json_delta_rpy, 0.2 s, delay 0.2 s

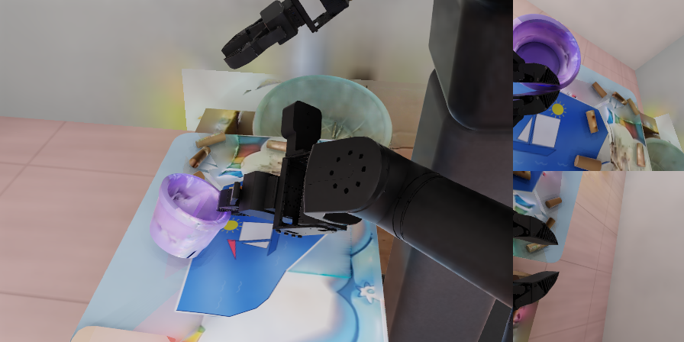R 377 -326 177, 79 24 -56, 29 -96 -1, 42. L 320 15 77, 63 -51 -59, -78 -37 -51, 7. Camera 189 621 587, 11 -80 -58, -99 -14 0

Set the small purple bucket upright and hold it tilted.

{"right": {"grip": 0.43}, "left": {"position": {"x": 1.4, "y": -1.3, "z": -6.8}, "rotation": {"roll": 1.9, "pitch": -1.1, "yaw": -0.7}, "grip": 0.00}}
